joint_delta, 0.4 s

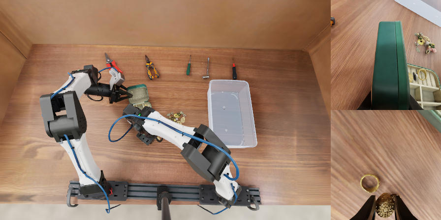R joints 55 121 88 -58 3 2, 232 62 31, 2 -4 -100, 79 -61 4, 20. L joints 10 129 90 -59 62 74, 415 176 82, 11 -88 -46, -89 -29 35, 23. Camera 31 -4 857, 37 1 -93, 3 -100 0

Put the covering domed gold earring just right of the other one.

R458338258673518833497 L500500500500500500497
